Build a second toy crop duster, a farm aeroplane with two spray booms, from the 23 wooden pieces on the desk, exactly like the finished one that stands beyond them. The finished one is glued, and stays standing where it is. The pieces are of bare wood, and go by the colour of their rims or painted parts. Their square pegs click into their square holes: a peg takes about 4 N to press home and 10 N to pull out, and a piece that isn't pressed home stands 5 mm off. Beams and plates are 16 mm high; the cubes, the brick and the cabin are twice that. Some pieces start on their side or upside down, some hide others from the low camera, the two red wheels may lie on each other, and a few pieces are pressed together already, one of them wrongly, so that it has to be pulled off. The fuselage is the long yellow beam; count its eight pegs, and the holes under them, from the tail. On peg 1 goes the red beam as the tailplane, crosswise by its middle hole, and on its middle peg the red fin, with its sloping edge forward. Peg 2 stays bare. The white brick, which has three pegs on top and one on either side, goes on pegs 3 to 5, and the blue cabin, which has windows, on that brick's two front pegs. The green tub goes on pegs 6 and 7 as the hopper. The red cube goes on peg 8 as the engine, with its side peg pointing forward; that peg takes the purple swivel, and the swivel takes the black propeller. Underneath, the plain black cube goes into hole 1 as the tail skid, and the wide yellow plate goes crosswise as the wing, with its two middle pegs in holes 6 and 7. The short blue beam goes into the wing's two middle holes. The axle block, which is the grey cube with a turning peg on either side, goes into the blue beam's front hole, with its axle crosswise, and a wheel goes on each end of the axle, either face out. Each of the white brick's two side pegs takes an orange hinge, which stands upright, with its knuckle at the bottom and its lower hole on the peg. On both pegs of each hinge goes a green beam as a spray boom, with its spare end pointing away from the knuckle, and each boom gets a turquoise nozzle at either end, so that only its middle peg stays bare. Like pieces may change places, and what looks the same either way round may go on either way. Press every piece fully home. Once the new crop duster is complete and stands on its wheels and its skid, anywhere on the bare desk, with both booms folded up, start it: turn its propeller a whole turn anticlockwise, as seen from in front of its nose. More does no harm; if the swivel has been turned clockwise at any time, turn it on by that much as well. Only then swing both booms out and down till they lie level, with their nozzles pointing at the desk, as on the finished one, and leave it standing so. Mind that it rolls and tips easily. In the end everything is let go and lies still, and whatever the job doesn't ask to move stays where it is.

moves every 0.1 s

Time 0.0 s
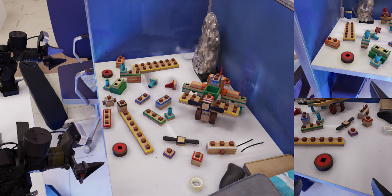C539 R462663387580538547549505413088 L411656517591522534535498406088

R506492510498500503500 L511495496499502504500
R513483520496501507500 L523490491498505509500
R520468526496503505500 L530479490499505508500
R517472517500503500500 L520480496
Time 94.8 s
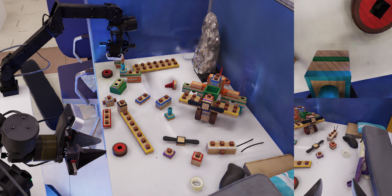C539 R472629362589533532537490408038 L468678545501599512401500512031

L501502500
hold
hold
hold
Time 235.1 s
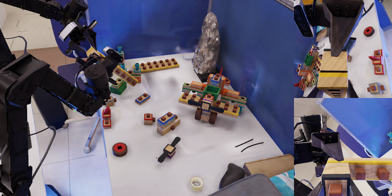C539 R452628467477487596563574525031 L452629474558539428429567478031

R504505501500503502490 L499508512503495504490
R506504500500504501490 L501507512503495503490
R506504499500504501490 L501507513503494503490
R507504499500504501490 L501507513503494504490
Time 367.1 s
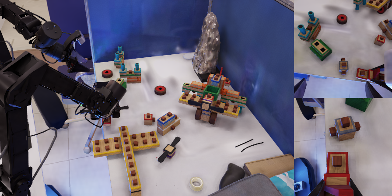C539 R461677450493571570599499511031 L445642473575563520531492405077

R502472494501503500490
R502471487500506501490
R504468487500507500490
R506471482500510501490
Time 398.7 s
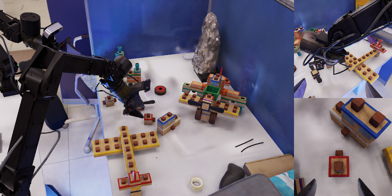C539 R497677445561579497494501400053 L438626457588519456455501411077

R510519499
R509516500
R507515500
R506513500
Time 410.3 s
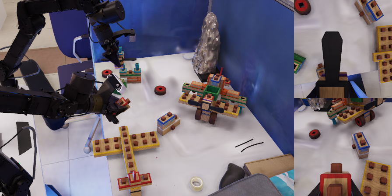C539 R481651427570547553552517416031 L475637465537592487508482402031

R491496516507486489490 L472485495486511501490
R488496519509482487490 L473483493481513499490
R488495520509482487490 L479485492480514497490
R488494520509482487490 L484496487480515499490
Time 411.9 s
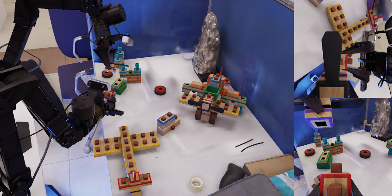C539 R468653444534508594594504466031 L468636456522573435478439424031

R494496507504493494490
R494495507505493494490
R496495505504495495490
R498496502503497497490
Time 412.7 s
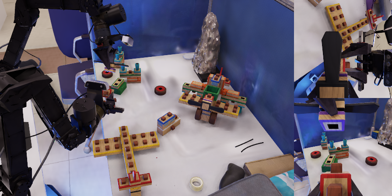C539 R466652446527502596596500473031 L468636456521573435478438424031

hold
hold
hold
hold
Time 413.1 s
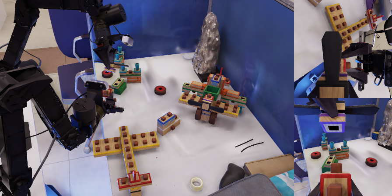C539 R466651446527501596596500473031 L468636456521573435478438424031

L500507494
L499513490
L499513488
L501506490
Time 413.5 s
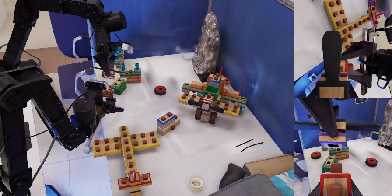C539 R466651446527501596596500473031 L467641453519573434478437425031

L502503493
L502504495
L501504496501498500490
L501503496
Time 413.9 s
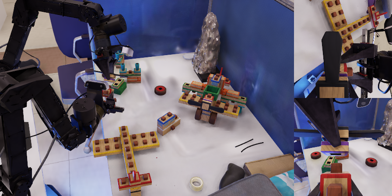C539 R466651446527501596596500473031 L467643450519572434479437425031

L501502497
L500503497
L500504497
L500502498
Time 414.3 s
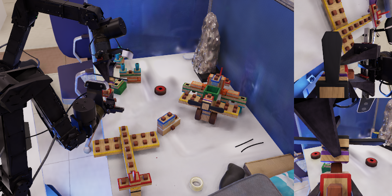C539 R466651446527501596596500473031 L467645449519573434479437425031

L501498500
L501497500
L500497500
L500497501
L500498501
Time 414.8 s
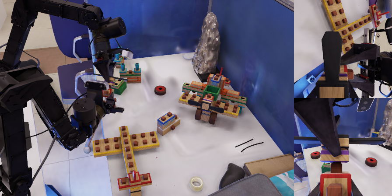C539 R466652446527501596596500473031 L467645449520573434479437425031

L501498500
hold
hold
hold
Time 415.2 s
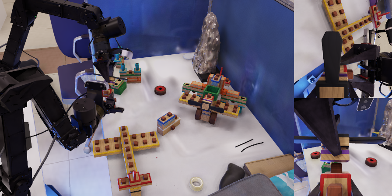C539 R466652446527501596596500473031 L467645449520573435479438424031

hold
L501499501
L501498501
L501499500
L500501500
L499503500
L499503499
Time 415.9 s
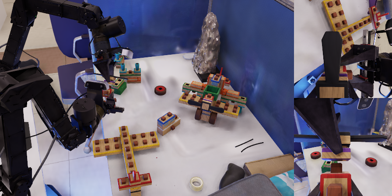C539 R466652446527501596596500473031 L467645449521573435479438424031

L499503499
L500502499
L500502498
L499502497
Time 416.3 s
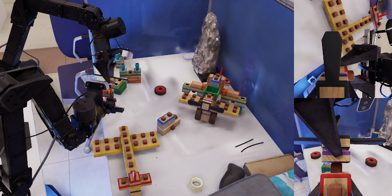C539 R466652446527501596596500473031 L467645449521573435479438424031

L499503497
L499503496
L498503496
L498503497
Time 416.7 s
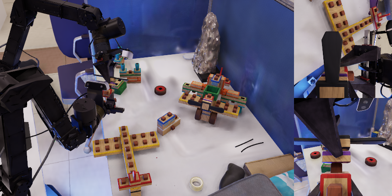C539 R466652446527502596596500473031 L468646449522573435479438424031

L498503497
L498502497
L498502497
L498502497
L498502498
hold
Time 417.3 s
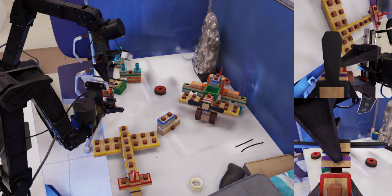C539 R466651446527501596596499473031 L467646448521573435479438424031

hold
hold
R501497501500500499490 L498505499
R501493501502500498490 L496508496500501502490
R501487502504500496490 L494509495500502503490
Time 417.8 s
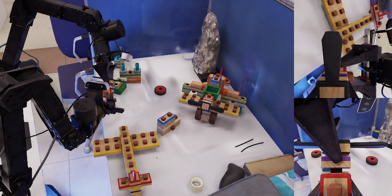C539 R466652446527502596596500473031 L467647448521573435479438424031

R501479503506500494490 L492510494501502504490
R502477503507500493490 L491512493501502505490
R502475503508500493490 L490513493501502506490
R502473502508500492490 L490513493501502506490
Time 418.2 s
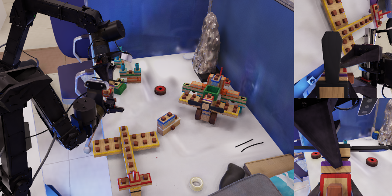C539 R466652446527502596596500473031 L467647447521573435479438424031

R502472503509500492490 L488515493501503507490
R502474503508500492490 L489513493501503506490
R502475502508500493490 L490512494501502506490
R501481501506500494490 L492509495501502504490
R501486501504500495490 L494506497500501503490
R501489500503500496490 L496504498
R501491500503500497490 L496503498500501502490
R501493500502500498490 L497502498
R501496500 L499501499500500500490
R500499499500500499490 L500499500
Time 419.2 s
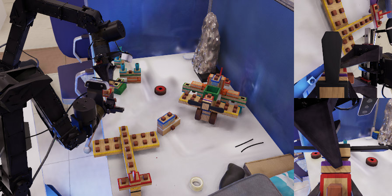C539 R466652446527502596596500473031 L467648447520573434479438425031

R500501499499500500490 L501497501500500499490
R500503499 L501496501
R500504499 L502497501
R500503499 L502497501
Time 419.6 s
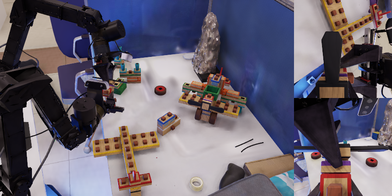C539 R466651446527501596596500473031 L467647447520573434479438425031

R500504499 L501498501
R500504499 L501498501
R500504499 L501498501
R500504499 L501498501
R500504499 L501498501
R500504499 L502498501
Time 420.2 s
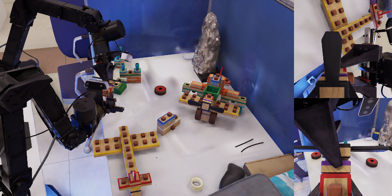C539 R466651446526501596596499474031 L467647447520573434479438425031

R500504499 L502498501
R500504499
R500504499
R500504499
R500503500
R500503500
R500503500
R499503500
R499503500
R500503500
R500502500
R500502500
R500502500
R500502500
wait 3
R500495501501500499490 L497503497
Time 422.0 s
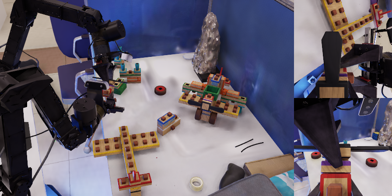C539 R466651446526501596596499474031 L467647447520573435479438424031

R500489502503500497490 L495507496500501502490
R501482502506500495490 L493509495500501504490
R501475503508500493490 L490511495501502506490
R501471503509500492490 L488513494501502507490
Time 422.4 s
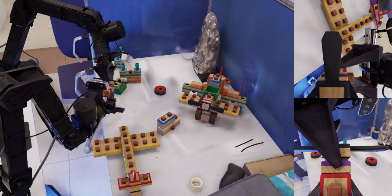C539 R466652446527502596596500473031 L467648447521573435478438424031

R501467504510500491490 L487516493501502508490
R501466504510499491490 L486517492501502509490
R501464504511499490490 L485519492501503509490
R501466504511499491490 L485517492501502509490
R501468504510499491490 L486516493501502508490
R501475503508500493490 L489512495501502506490
R500481502506500494490 L492509496501501505490
R500485501505500496490 L493506497500501503490
R500486501504500496490 L494506497500501503490
R500489501504500497490 L495504498500501502490
R500492500503500498490 L497502499
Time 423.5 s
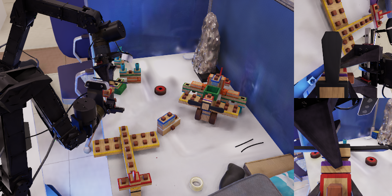C539 R466652446527502596596500473031 L467648447520573434478438425031

R500494500502500499490 L498501500500500501490
R500497500501500499490 L499500501500500500490
R499501500500500500490 L500499501500499499490
R499502499500500501490 L500498501
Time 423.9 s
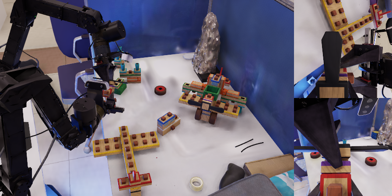C539 R466652446527502596596500473031 L467648447520573434478438425031

L500498501
L500497501
L500497500
L500497500
L500497501
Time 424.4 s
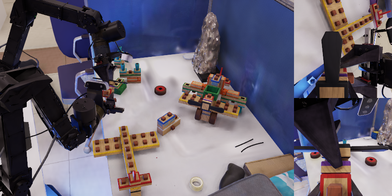C539 R466652446527502596596500473031 L467648447520573434478438425031

L500498501
hold
hold
hold
L501499500500500499515
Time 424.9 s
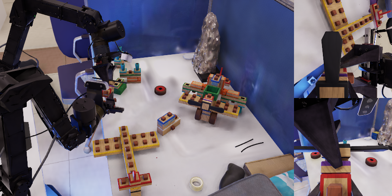C539 R466652446527502596596500473031 L467647447521573435478438424031

L501499500500500499515
L501499500500500500513
R502490502503500497490 L497504497
R502488502503500496490 L495507496500502503500
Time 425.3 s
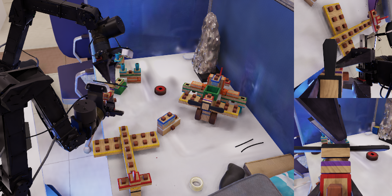C539 R466655445527506596596502473031 L469645449525572435477439424045

R502490502503500497490 L495508496500502503500
R501491501502500497490 L495507496500501503500
R501491501502500497490 L494501501500501503500
R501492501502500498490 L493495506500501503500
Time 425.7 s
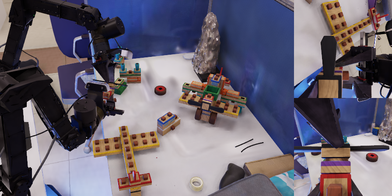C539 R466654446527505596596501473031 L467645448523572434478438424045

R501495501 L493487515
R502497500 L493482521
L493474529
L493468534
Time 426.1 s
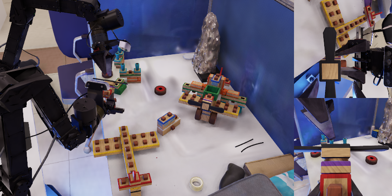C539 R466653446527503596596501473031 L465637454521571433478436426045

L495479526503499499500
L497494515503499500500
L499503507
L501503507
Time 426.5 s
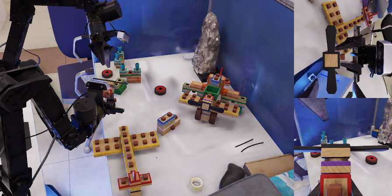C539 R466653446527503596596501473031 L464633457521571433477436426045

L501503507
L501503507
L501503507
L501502505
L501500503
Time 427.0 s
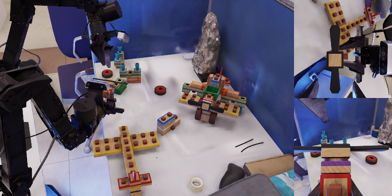C539 R466653446527503596596501473031 L464634459521572434478438425045

hold
hold
hold
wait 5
R504503493493496500490 L498508498500501492500
